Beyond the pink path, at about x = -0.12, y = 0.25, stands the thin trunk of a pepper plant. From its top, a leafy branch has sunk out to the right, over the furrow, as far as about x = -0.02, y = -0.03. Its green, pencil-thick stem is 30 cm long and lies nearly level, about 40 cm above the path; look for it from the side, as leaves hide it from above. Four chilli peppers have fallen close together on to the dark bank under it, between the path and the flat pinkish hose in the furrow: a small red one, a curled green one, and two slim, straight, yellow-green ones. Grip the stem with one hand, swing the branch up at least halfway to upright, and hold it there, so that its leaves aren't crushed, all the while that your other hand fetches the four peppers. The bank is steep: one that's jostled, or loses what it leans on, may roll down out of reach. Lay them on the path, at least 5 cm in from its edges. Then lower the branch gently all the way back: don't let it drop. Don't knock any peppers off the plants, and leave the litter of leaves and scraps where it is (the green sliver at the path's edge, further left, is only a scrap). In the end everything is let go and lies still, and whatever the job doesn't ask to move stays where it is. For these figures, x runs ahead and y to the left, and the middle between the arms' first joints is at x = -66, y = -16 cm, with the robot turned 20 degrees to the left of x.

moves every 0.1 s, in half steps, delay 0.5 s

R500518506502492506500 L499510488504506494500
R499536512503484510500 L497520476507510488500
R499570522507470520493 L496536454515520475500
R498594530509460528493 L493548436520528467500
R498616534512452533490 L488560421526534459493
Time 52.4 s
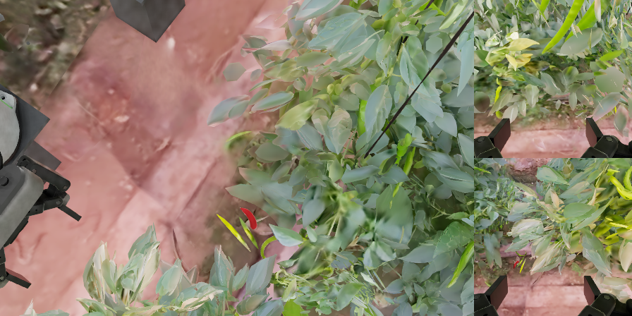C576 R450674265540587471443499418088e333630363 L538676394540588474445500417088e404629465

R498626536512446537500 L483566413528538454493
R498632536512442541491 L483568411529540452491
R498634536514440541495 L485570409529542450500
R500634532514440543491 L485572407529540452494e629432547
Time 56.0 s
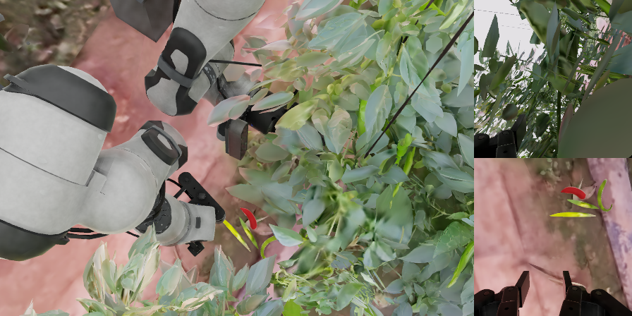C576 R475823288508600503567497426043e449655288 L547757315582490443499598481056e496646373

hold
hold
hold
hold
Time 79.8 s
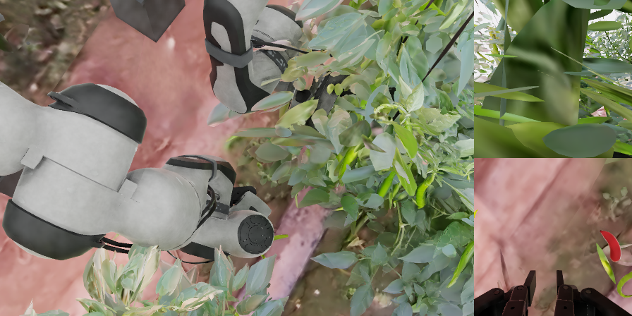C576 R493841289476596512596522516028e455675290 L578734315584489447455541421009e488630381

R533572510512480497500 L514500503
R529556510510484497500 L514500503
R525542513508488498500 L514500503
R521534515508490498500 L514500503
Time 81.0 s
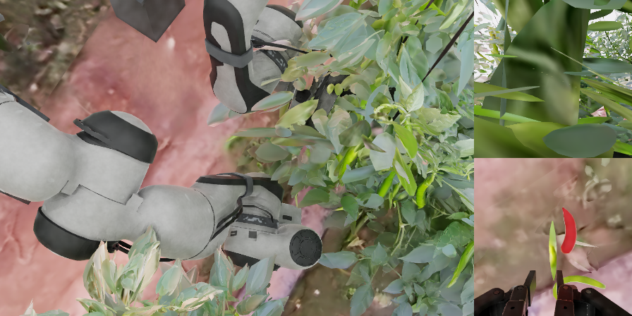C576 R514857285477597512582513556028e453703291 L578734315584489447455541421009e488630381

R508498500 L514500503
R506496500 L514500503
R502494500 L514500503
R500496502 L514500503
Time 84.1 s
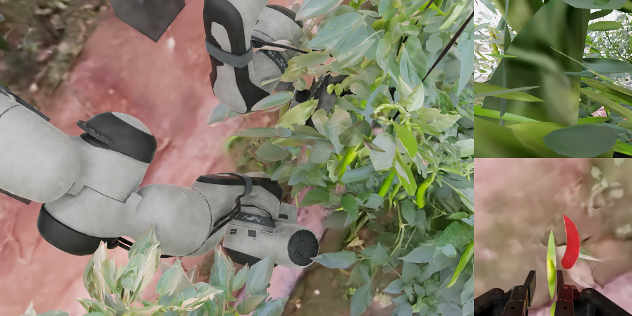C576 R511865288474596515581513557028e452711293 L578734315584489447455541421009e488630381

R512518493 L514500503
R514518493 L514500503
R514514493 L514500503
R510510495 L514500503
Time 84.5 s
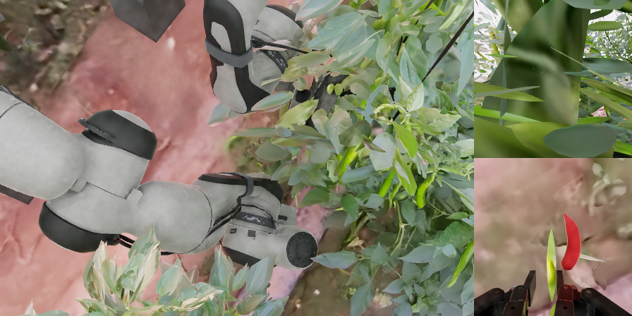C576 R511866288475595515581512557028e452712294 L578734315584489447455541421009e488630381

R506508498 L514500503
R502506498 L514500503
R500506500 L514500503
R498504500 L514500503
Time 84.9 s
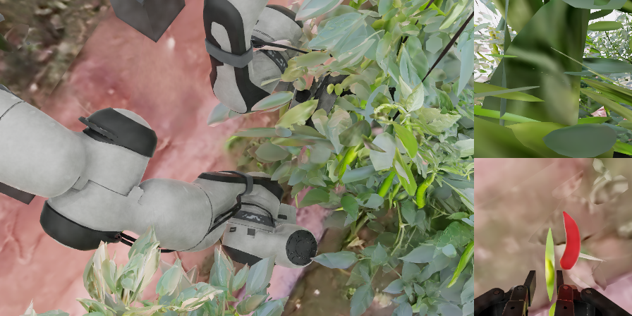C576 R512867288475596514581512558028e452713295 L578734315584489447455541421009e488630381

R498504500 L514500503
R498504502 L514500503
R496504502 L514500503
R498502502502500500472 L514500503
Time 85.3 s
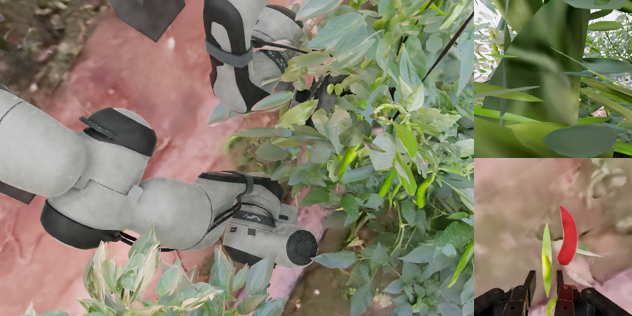C576 R513868287477596514581512557028e452714296 L578734315584489447455541421009e488630381

R498500500502500502472 L514500503
R498500502502500502476 L514500503
R496500504502500502486 L514500503
R496498504500500502494 L514500503
R496498504500502502495 L514500503
R496498504 L514500503
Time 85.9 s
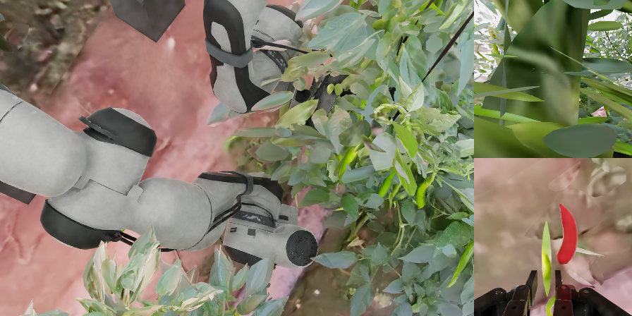C576 R513868287477596513581511558019e452715296 L578734315584489447455541421009e488630381

R496498504 L514500503
R496498504 L514500503
R496498504 L514500503
R500486500 L514500503
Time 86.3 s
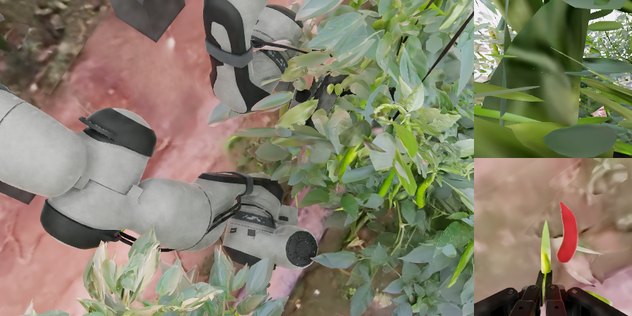C576 R514868287477596513581511558004e452714296 L578734315584489447455541421009e488630381

R506474496500500500496 L514500503
R500434506502494496496 L514500503
R493394514502488494496 L514500503
R461366548505472486496 L514500503
R422348576509456479496 L514500503
R380360609513444473496e508278458 L514500503
R328382646517438477496 L514500503
R274422682519434483496 L514500503
R242452700521432485496 L514500503
R250464694519434483496 L514500503
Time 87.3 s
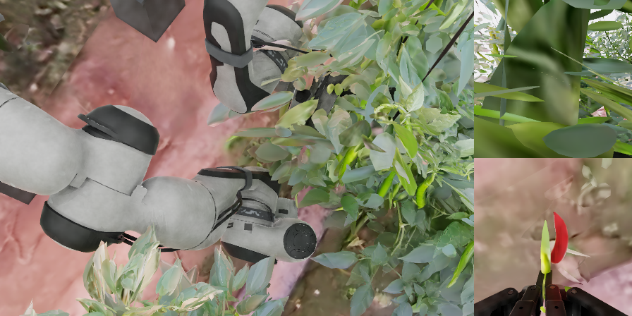C576 R517861289483598512578506562004e454704294 L578734315584489447455541421009e488630381

R301454665515438475496 L514500503
R357458632511446475496 L514500503
R392468614507452478496 L514500503
R430488582505468484496e524516607 L514500503
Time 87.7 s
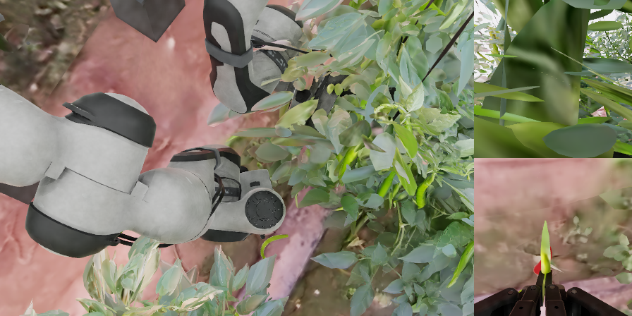C576 R508848304498599513557491581004e457685292 L578734315584489447455541421009e488630381

R455506555503480490496e514528577 L514500503
R476514529502492494496 L514500503
R489512517504498496496 L514500503
R499508510504502496496 L514500503
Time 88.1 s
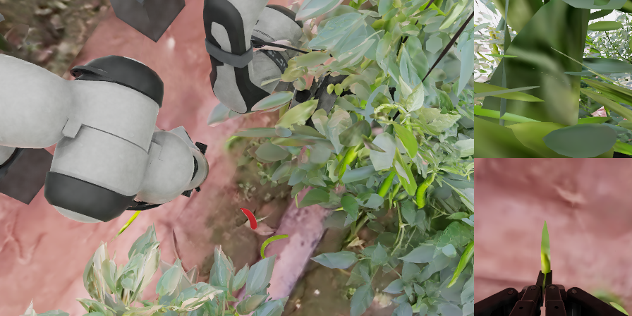C576 R477849330503598521530479593004e461683304 L578734315584489447455541421009e488630381

R505504510504502496496 L514500503
R505500510504502494496 L514500503
R507498510504502496496 L514500503
R507494510 L514500503
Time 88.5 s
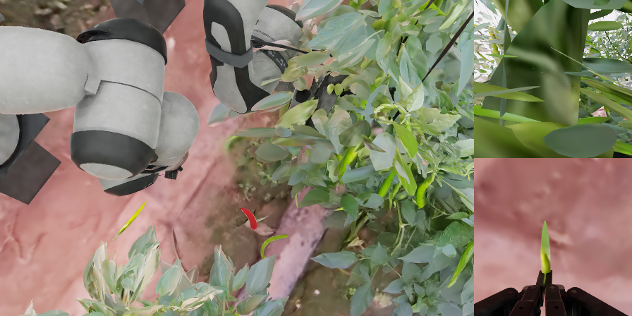C576 R468851339504598522517478596004e464687317 L578734315584489447455541421009e488630381

R507492510 L514500503
R508490508504502496521 L514500503
R508488508504502496521 L514500503
R506488508504502496519 L514500503
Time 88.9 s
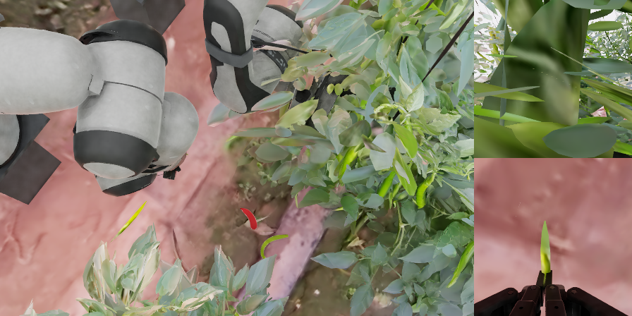C576 R467853340504597522518478596004e464690318 L578734315584489447455541421009e488630381

R506488508504502496509 L514500503
R504490508 L514500503
R500492506 L514500503
R496492504 L514500503
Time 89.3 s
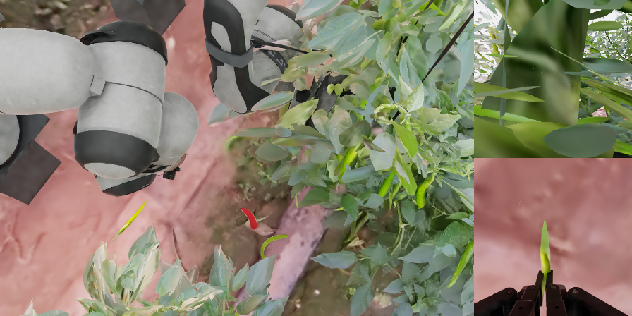C576 R467854340505597522517477596011e464691318 L578734315584489447455541421009e488630381

R494494504 L514500503
R494494502 L514500503
R496496502 L514500503
R498496500 L514500503
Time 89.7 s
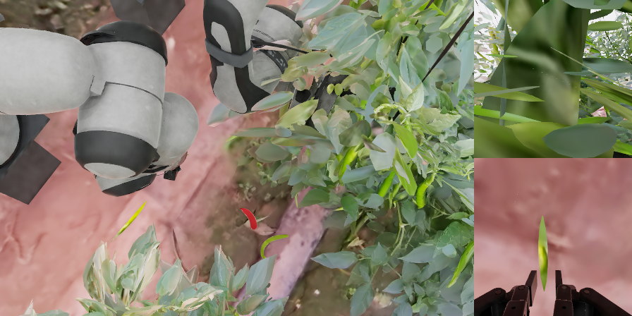C576 R468853340507597523518476595025e464691318 L578734315584489447455541421009e488630381

L514500503
L514500503
R502496498 L514500503
R502496498 L514500503
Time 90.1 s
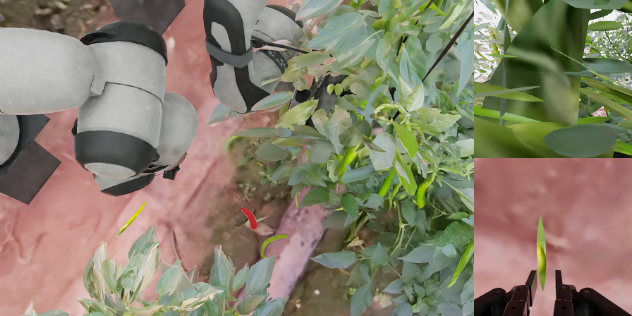C576 R468853341507597524518476595025e464691319 L578734315584489447455541421009e488630381

R502496498 L514500503
L514500503
L514500503
L514500503
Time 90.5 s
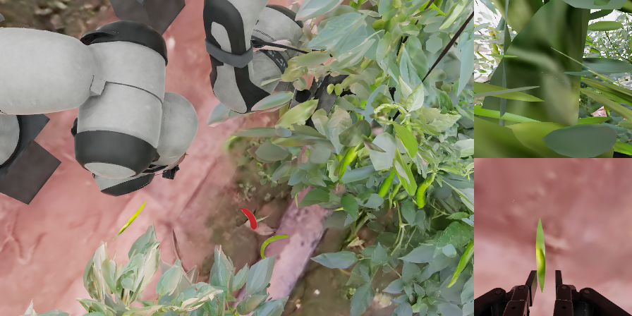C576 R468853341507597524518475595025e464691319 L578734315584489447455541421009e488630381

L514500503
L514500503
L514500503
L514500503
R502482498 L514500503
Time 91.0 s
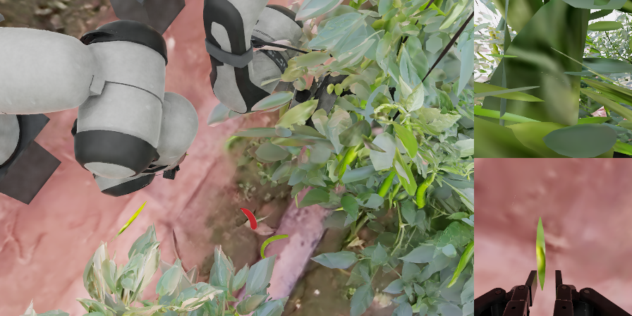C576 R468852341507597524518475595025e464690318 L578734315584489447455541421009e488630381

R504462496 L514500503
R527446475496510508510 L514500503
R550438453495522514510 L514500503
R588456417489540525507 L514500503
R616476394490552531500 L514500503
R638494378490560535500 L514500503
R649510374490564535500 L514500503
R654522376492566534500 L514500503
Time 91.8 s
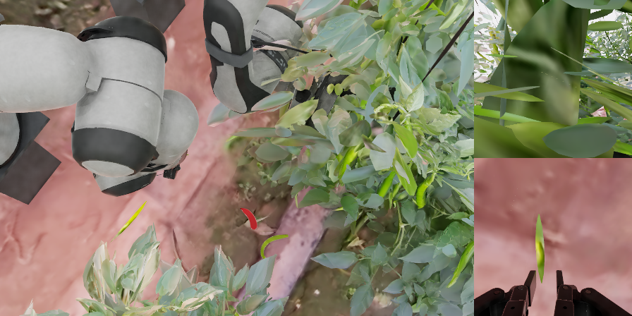C576 R470849340506597523520476595031e463686316 L578734315584489447455541421009e488630381

R652532388492568534500 L514500503
R630550423496560528500 L514500503
R607570450497552524500 L514500503
R573582478501540518500 L514500503
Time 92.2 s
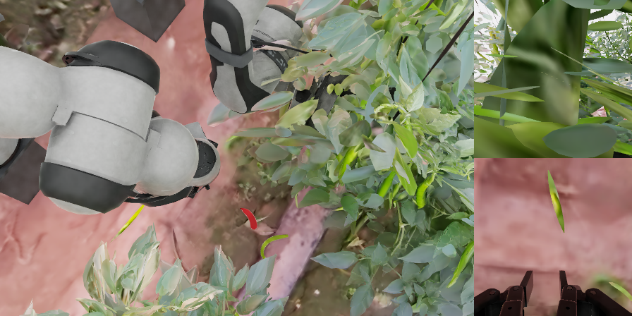C576 R485844323495599514546489588035e460676303 L578734315584489447455541421009e488630381

R550586493503530514500 L514500503
R534576502503522510500 L514500503
R528562506504518508500 L514500503
R525548509504514506500 L514500503
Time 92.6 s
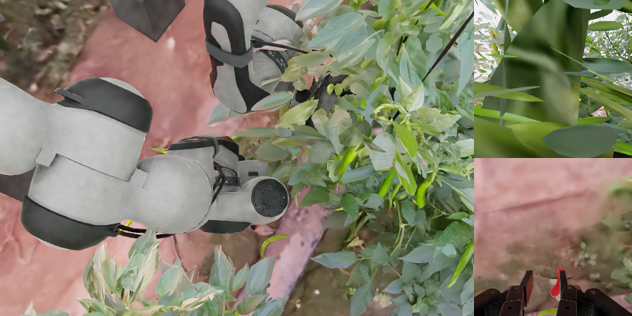C576 R505843302483598510571505570035e457679293 L578734315584489447455541421009e488630381

R523536509504510504500 L514500503
R519528511506508502500 L514500503
R515522513506506502500 L514500503
R511520515506506502500 L514500503
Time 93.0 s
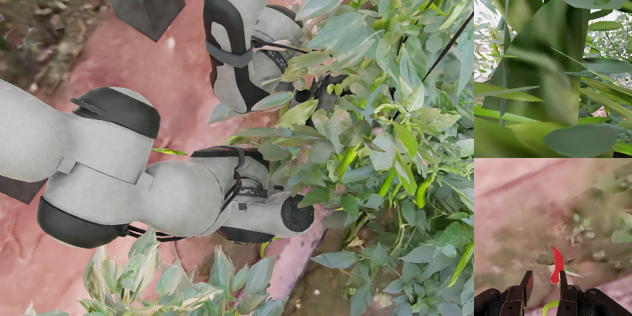C576 R511851298477597510580512559035e457690295 L578734315584489447455541421009e488630381

R507518518506506502500 L514500503
R507516518506504502500 L514500503
R505516518506504502500 L514500503
R507514516506504502500 L514500503
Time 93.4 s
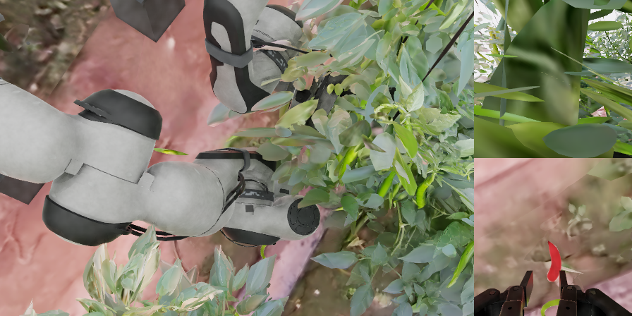C576 R513854297477597510581514557035e457696296 L578734315584489447455541421009e488630381

R507510510 L514500503
R506506504 L514500503
R504502498 L514500503
R502498498 L514500503
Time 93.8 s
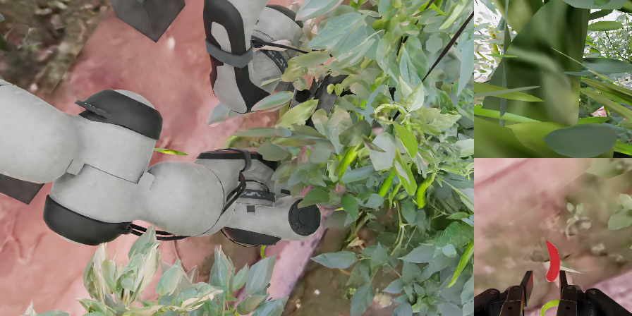C576 R513855298476597511582514556035e457697296 L578734315584489447455541421009e488630381

L514500503
R498496500 L514500503
R498496500 L514500503
R498496500 L514500503
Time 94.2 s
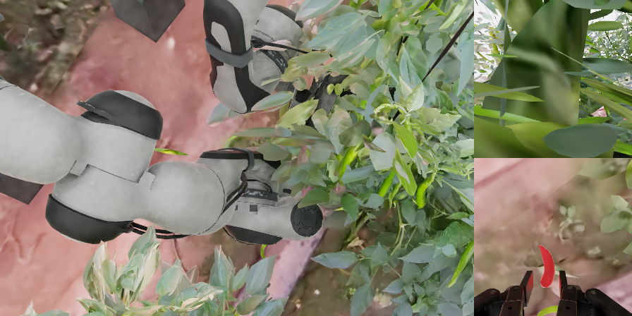C576 R514856299476596513583514554035e457699297 L578734315584489447455541421009e488630381

R498496500 L514500503
R498496500 L514500503
R498496500 L514500503
R498496500 L514500503
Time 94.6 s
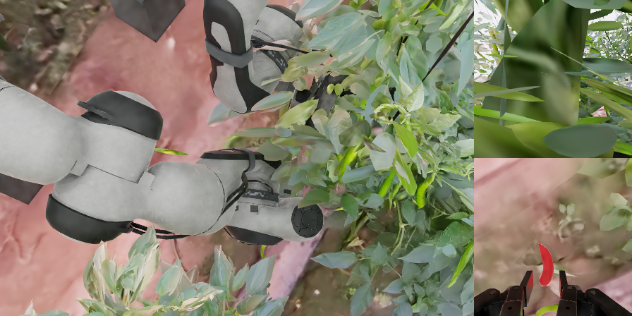C576 R514857299476596513583513555035e457700297 L578734315584489447455541421009e488630381

R496498500 L514500503
R496498500 L514500503
R496498500 L514500503
R496498500 L514500503
R496498500 L514500503
R496498500 L514500503
R494508502 L514500503
R492518502 L514500503
R490530505 L514500503
R490540505 L514500503
R494544502 L514500503
R500544500 L514500503
R508540496498498494500 L514500503
R512538495498498494500 L514500503
R516532493498500494500 L514500503
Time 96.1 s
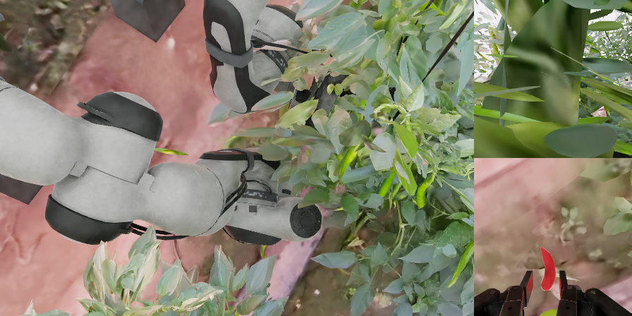C576 R512858300475596514583514555035e457700297 L578734315584489447455541421009e488630381

R518528493496500494500 L514500503
R518524493496500494500 L514500503
R518522493496500494500 L514500503
R518520495496500494500 L514500503
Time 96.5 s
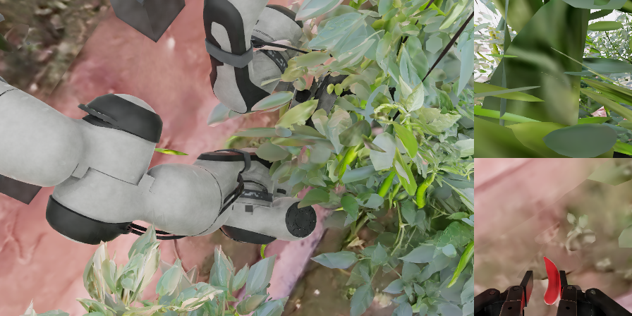C576 R509861301474595515582514555035e456703297 L578734315584489447455541421009e488630381

R518520495496500494500 L514500503
R516518495498500494500 L514500503
R512514495 L514500503
R506510496e503508512 L514500503
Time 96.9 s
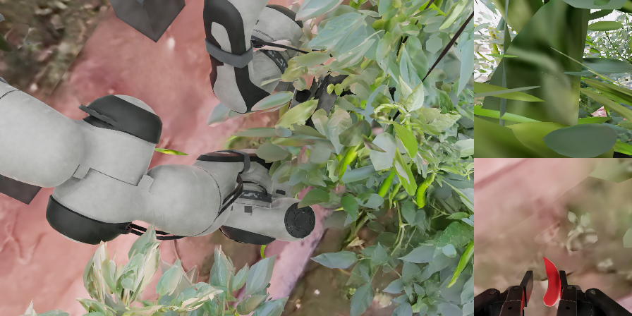C576 R509862301474595515582514555035e456705297 L578734315584489447455541421009e488630381

R500506496e503504510 L514500503
R498504498 L514500503
R494504500 L514500503
R494504500 L514500503
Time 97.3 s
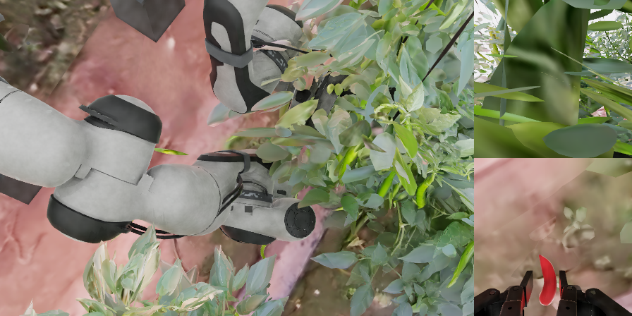C576 R511864301475596514583513555035e456706298 L578734315584489447455541421009e488630381

R494504500 L514500503
R494504500 L514500503
R494502500500500500465 L514500503
R494500500500500500465 L514500503
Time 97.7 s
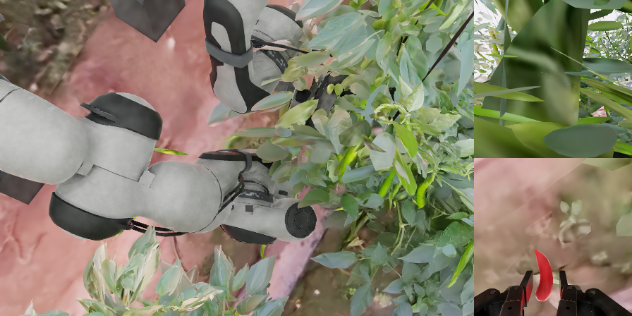C576 R512864300477596514583512555035e456707299 L578734315584489447455541421009e488630381

R494500500500500500469 L514500503
R492500504500500502479 L514500503
R492500506500500502489 L514500503
R492500506500500502490 L514500503
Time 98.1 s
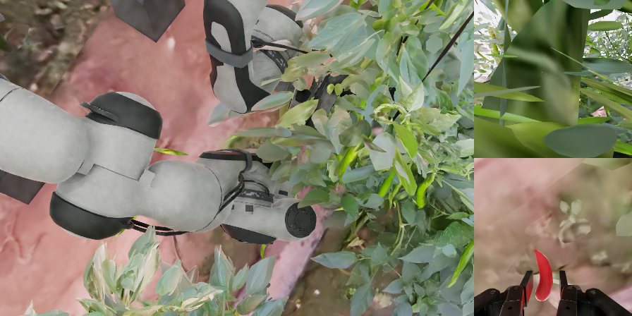C576 R512864300477596514583512555033e456707299 L578734315584489447455541421009e488630381

R492500506500500502490 L514500503
R492500506 L514500503
R492500504 L514500503
R492500504 L514500503
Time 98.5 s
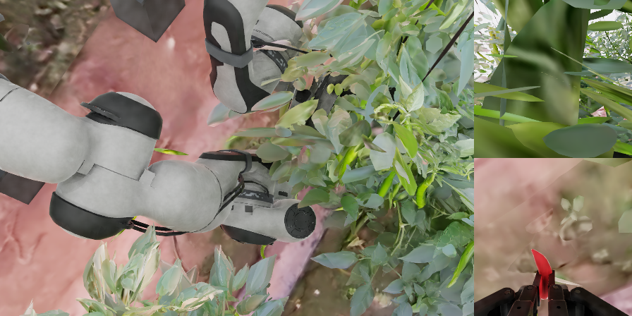C576 R513864299477596513583512555010e456707299 L578734315584489447455541421009e488630381

R498488500 L514500503
R504474496500500500490 L514500503
R496438500498508500490 L514500503
R486402503494516500490 L514500503
R445382519488538501490 L514500503
R406370531484558503490 L514500503
R366384545480570505490 L514500503
R339398555480576505490 L514500503
R327416559478578505490 L514500503
R323430564478580505490 L514500503
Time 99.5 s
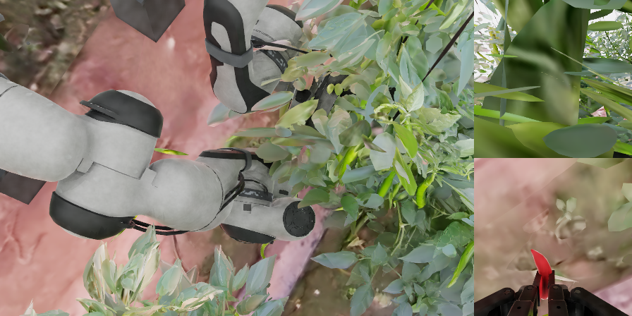C576 R514861300480597513585511551010e457702299 L578734315584489447455541421009e488630381

R327438563478580505490 L514500503
R333444563478580503490 L514500503
R345456560480574503490 L514500503
R357468556482568501490 L514500503
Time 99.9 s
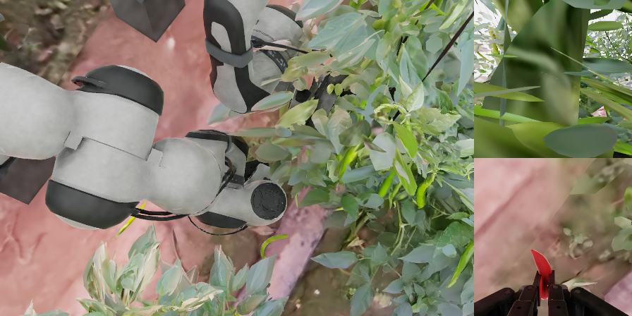C576 R501852306485598510597512520010e460685302 L578734315584489447455541421009e488630381

R390484542488548501490 L514500503
R420502532494528500490 L514500503
R449512525500516502490 L514500503
R467514522502512502490 L514500503
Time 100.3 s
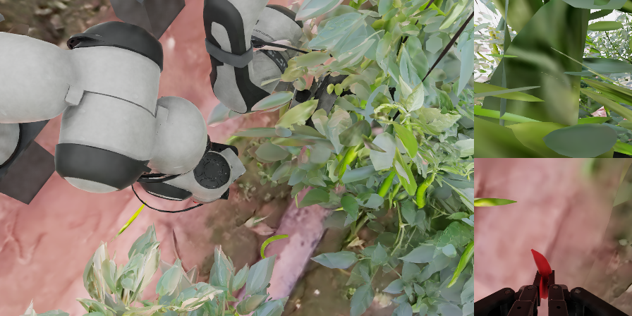C576 R478850315488599505597513479010e463678313 L578734315584489447455541421009e488630381

R481510521504510500490 L514500503
R491508523504508500490 L514500503
R495504522504506500490 L514500503
R497502524504506500490 L514500503
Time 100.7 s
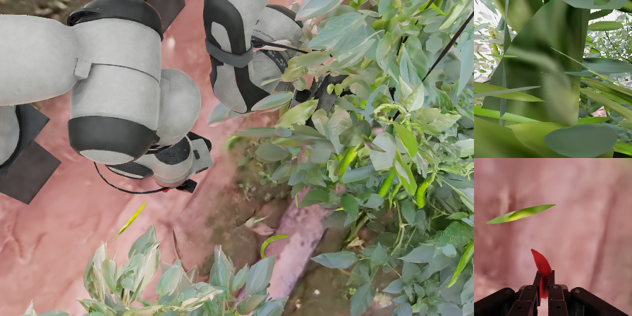C576 R462850320488599500590510459010e464679321 L578734315584489447455541421009e488630381

R499498524504506500490 L514500503
R499496524504506500490 L514500503
R501494524504506500519 L514500503
R501494522504506500519 L514500503
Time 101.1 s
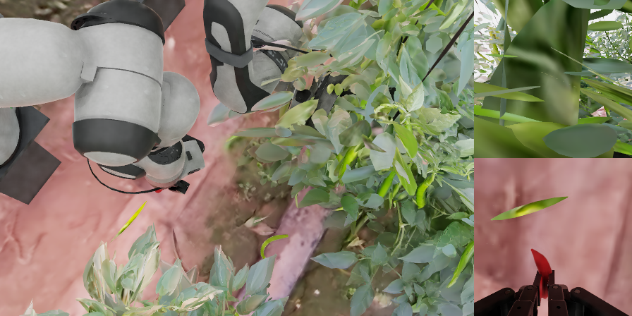C576 R458853320488599499590511457010e464683321 L578734315584489447455541421009e488630381

R501492522504506500518 L514500503
R499492522504506500509 L514500503
R499492520504506500500 L514500503
R499492512 L514500503
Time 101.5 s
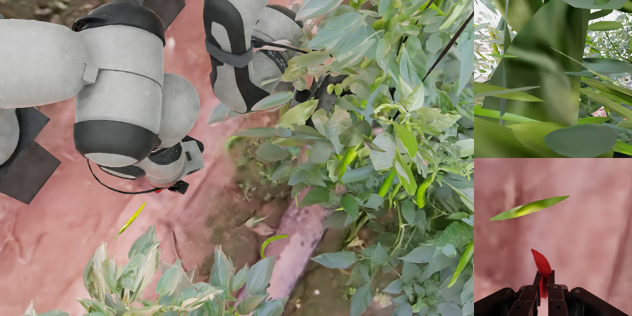C576 R457854320488599499590511457010e464684321 L578734315584489447455541421009e488630381

R498492506 L514500503
R496492500 L514500503
R496492498 L514500503
R496492498 L514500503
